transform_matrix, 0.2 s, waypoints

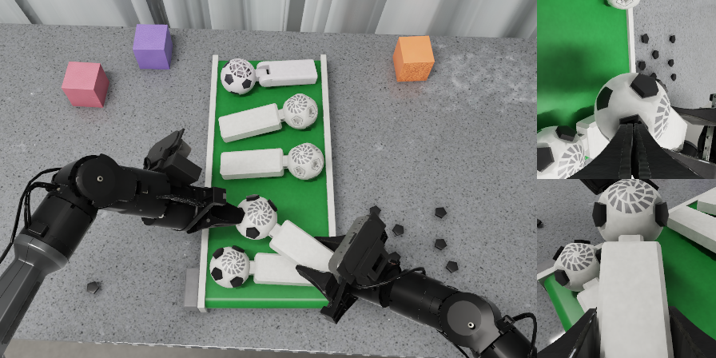R 213 -53 131, 43 75 -51, 85 -53 -6, 44. L 259 66 171, 13 -75 -65, -4 -66 75, 3. Camera -1 0 850, 42 2 -91, 3 -100 -1
right matrix: 0.313 0.847 0.430 0.213 0.404 -0.529 0.747 -0.053 0.860 -0.060 -0.507 0.131; gripper: 0.044
left matrix: 0.991 -0.037 0.126 0.259 0.070 -0.661 -0.747 0.066 0.111 0.749 -0.653 0.171; gripper: 0.003

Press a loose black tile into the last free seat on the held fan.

right matrix: 0.309 0.846 0.434 0.214 0.401 -0.530 0.747 -0.053 0.862 -0.056 -0.503 0.133; gripper: 0.000
left matrix: 0.992 -0.046 0.121 0.260 0.060 -0.663 -0.746 0.060 0.114 0.747 -0.655 0.169; gripper: 0.001
